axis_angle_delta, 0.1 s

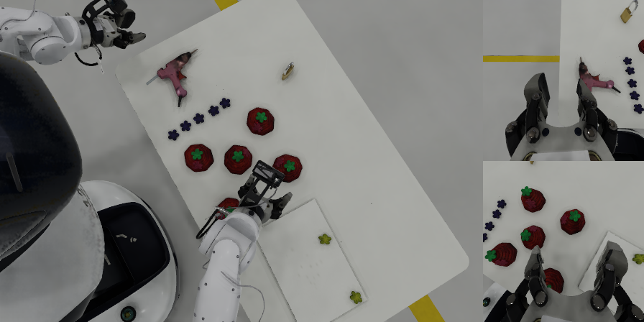R 437 -102 113, 66 31 -68, 44 -90 3, 99. L 356 434 152, 82 2 -58, 2 -100 0, 55. Camera 306 -177 1107, 10 17 -98, 86 -52 0

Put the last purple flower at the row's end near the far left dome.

right position: -0.6 -3.4 0.2; rotation: 0.31 -0.49 -0.81 3.1; gripper: 10.0
left position: 0.0 0.0 0.0; gripper: 5.6
